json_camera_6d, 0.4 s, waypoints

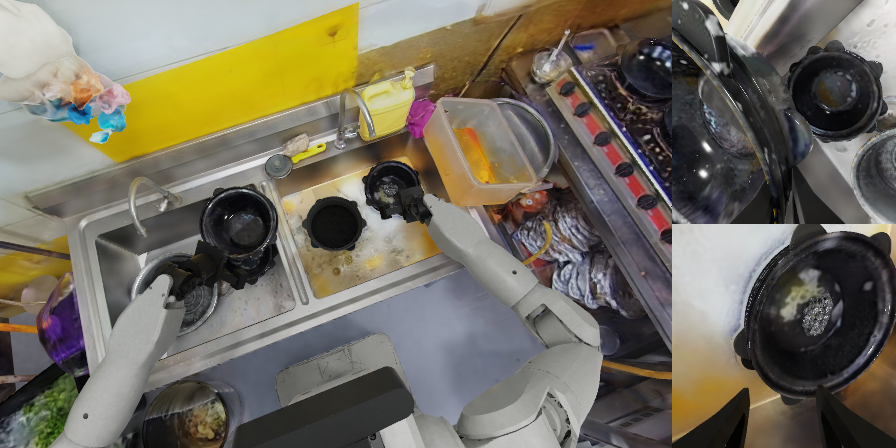R 227 -67 1202, -8 -10 99, -24 -96 -11, 43. L -290 79 957, 20 -19 96, -33 91 25, 10. Camera 1312, 0 -30 -95
{"right": {"position": [0.227, -0.067, 1.202], "rotation": [-0.966, 0.251, -0.056, -0.244, -0.963, -0.113], "gripper": 0.043}, "left": {"position": [-0.290, 0.079, 0.957], "rotation": [0.922, 0.369, -0.119, -0.333, 0.910, 0.246], "gripper": 0.010}}

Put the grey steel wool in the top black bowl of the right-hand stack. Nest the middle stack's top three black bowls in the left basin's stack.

{"right": {"position": [0.235, -0.055, 1.203], "rotation": [-0.956, 0.289, -0.052, -0.282, -0.954, -0.104], "gripper": 0.042}, "left": {"position": [-0.345, 0.117, 1.017], "rotation": [0.920, 0.376, -0.115, -0.338, 0.906, 0.254], "gripper": 0.000}}
